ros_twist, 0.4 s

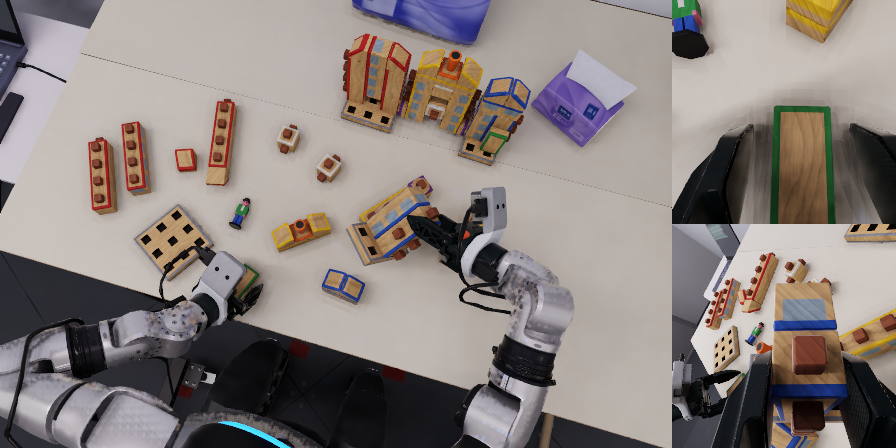R 384 -38 159, 28 87 -42, 56 -50 -66, 31. L 217 183 17, 70 -13 -71, -19 -98 0, 55. Camera 137 -22 857, 26 12 -96, 43 -90 0

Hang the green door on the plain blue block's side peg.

right_twist: {linear: {x: 0.000, y: 0.000, z: 0.000}, angular: {x: 0.00, y: 0.00, z: 0.00}}
right_gripper: {position: 0.000}
left_twist: {linear: {x: -0.001, y: 0.000, z: -0.004}, angular: {x: -0.01, y: 0.00, z: 0.00}}
left_gripper: {position: 0.000}
